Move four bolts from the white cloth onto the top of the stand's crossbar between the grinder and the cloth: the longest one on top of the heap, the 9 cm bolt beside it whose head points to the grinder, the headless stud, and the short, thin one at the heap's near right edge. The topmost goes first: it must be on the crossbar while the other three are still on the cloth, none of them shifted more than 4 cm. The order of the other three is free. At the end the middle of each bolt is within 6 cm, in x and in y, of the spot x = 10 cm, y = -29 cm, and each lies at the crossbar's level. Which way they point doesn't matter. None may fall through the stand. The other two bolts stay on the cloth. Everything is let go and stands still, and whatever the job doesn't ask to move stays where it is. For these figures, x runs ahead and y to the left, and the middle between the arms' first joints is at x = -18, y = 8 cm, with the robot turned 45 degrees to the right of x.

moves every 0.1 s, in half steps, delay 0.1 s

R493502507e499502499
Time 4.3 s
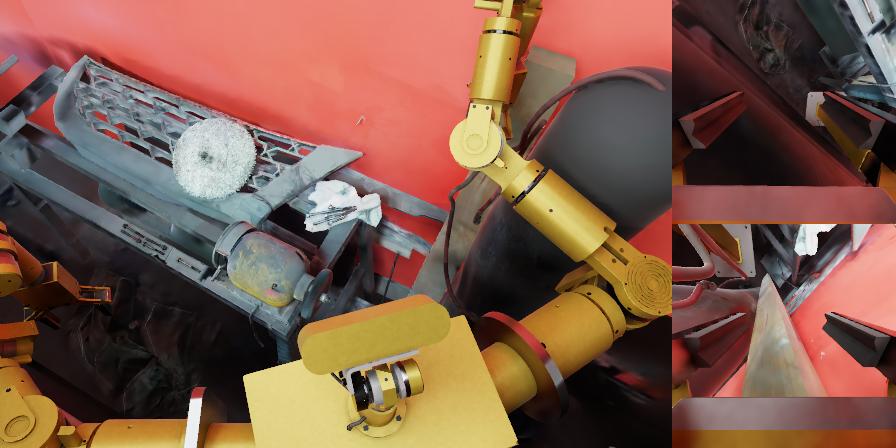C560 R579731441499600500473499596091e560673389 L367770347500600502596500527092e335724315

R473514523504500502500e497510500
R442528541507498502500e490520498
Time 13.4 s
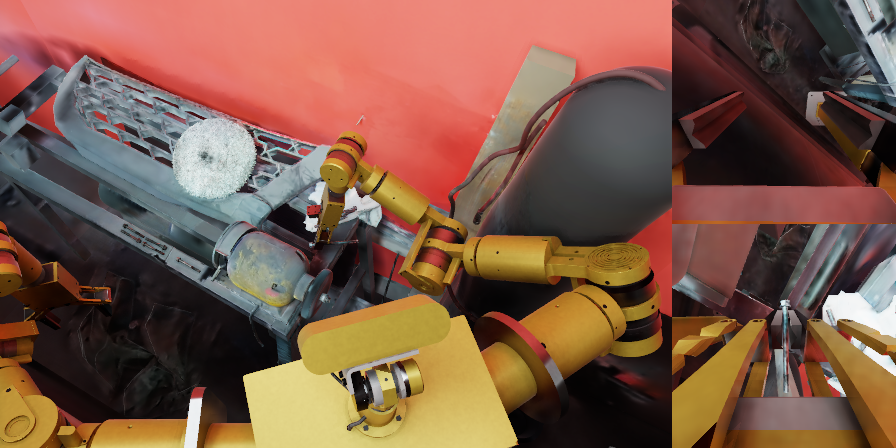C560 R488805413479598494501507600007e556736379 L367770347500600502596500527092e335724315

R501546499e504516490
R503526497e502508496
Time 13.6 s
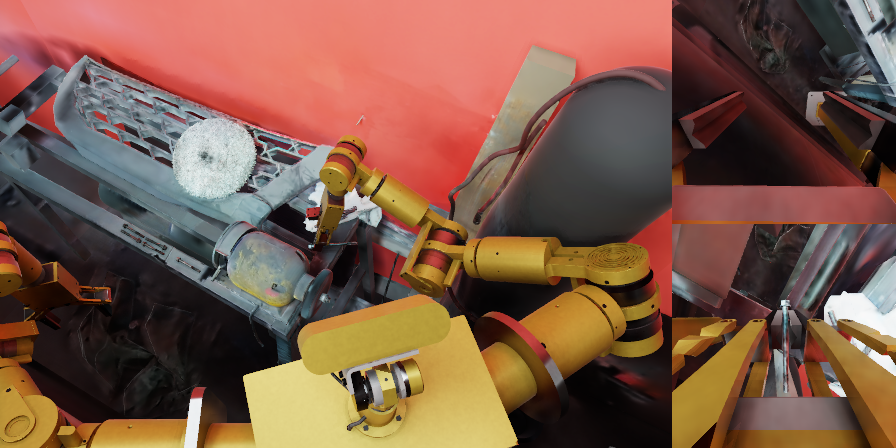C560 R487809413479598494500506600007e556737378 L367770347500600502596500527092e335724315

R502506496
R511522500
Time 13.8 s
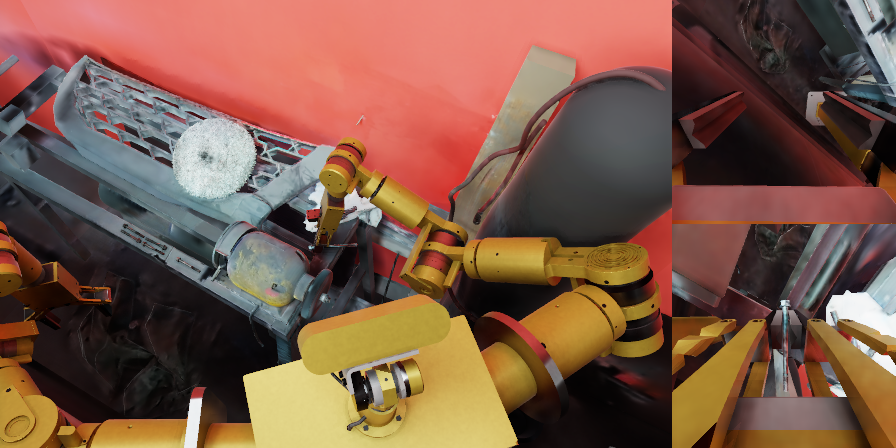C560 R487809413479598494500506600008e556737378 L367770347500600502596500527092e335724315

R506510500
R513522505
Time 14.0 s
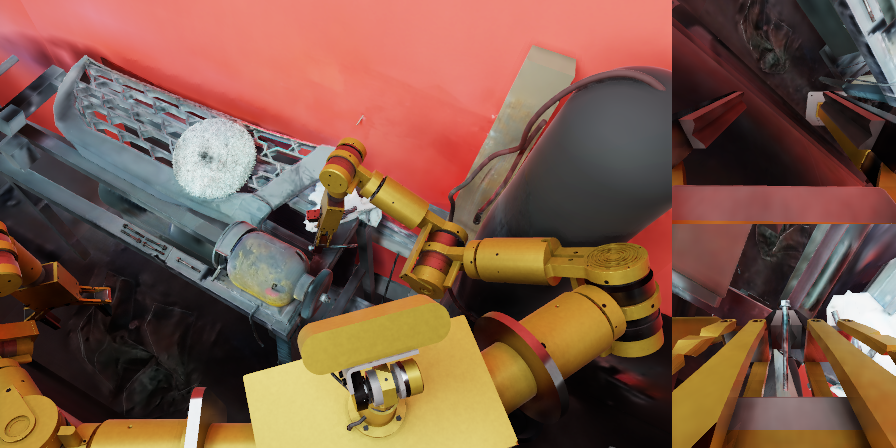C560 R487809413479598494500506600008e556737378 L367770347500600502596500527092e335724315

R506508503
R514522506
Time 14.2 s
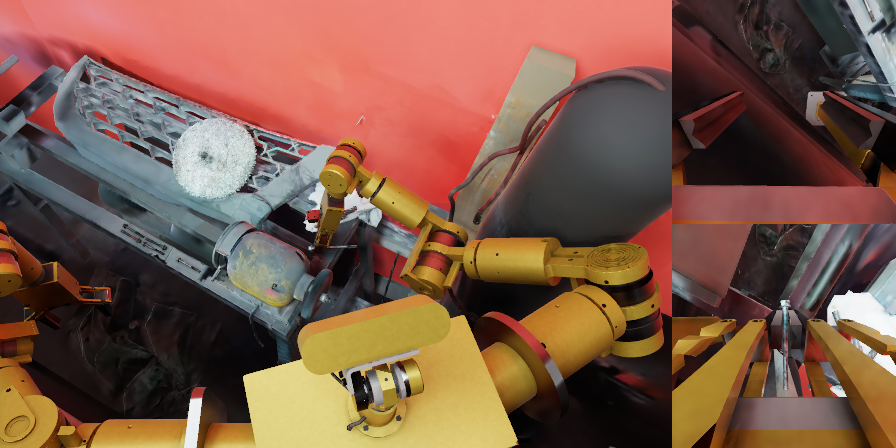C560 R487809412479598494500506600008e556737378 L367770347500600502596500527092e335724315

R506508503
R504504499
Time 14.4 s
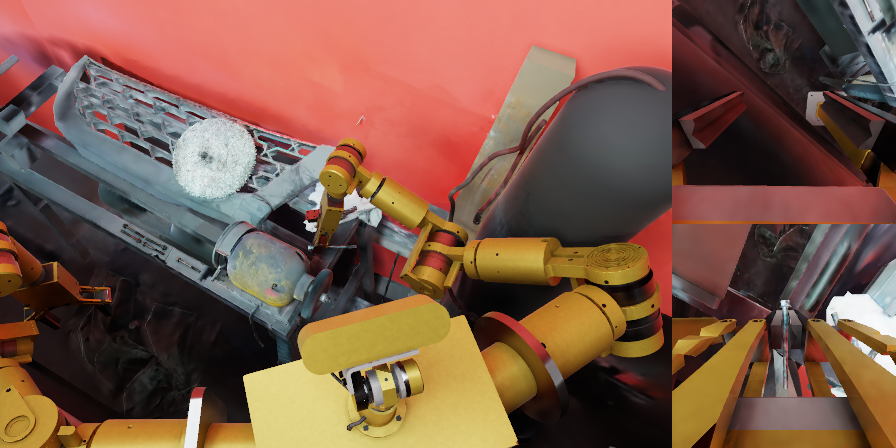C560 R487810413479598494500506600008e557737378 L367770347500600502596500527092e335724315

R504504499
R503506500
R503502500e501500501
R501498499e500500500
Re499500499
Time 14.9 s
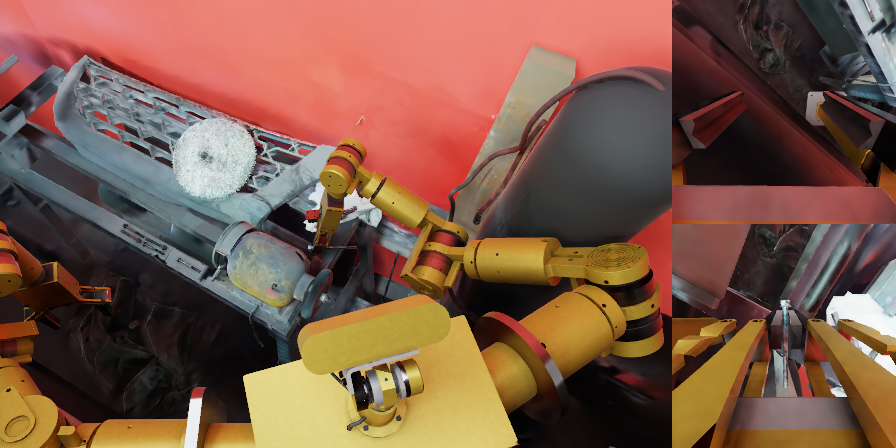C560 R487810413479598494500506600008e556737378 L367770347500600502596500527092e335724315

Re500502497
hold
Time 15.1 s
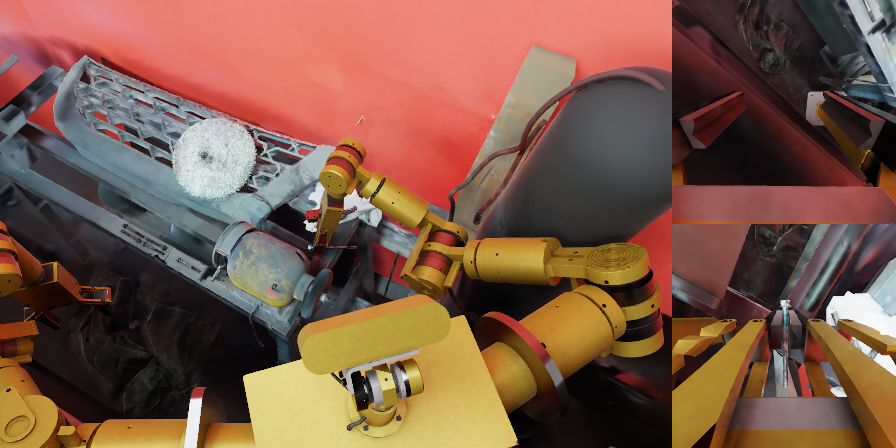C560 R487810413479598494500506600008e556737378 L367770347500600502596500527092e335724315

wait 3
R501500499500500500514
R501500499500500500509
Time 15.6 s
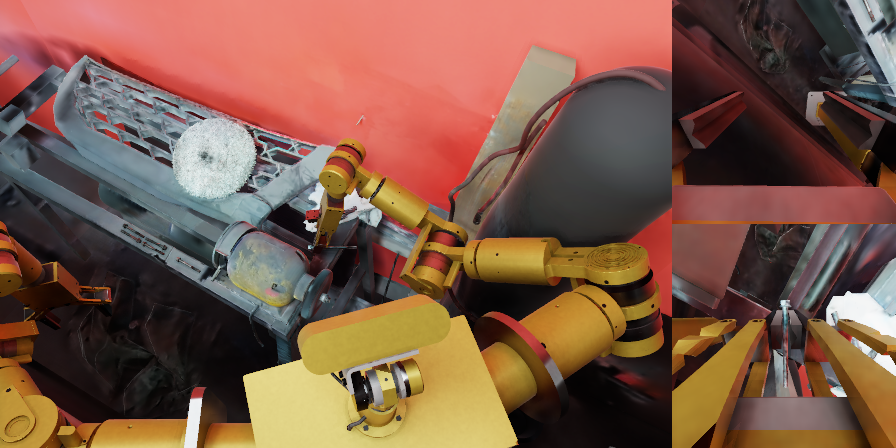C560 R487810413479598494500506600008e556737378 L367770347500600502596500527092e335724315

R501502499500500500507
hold
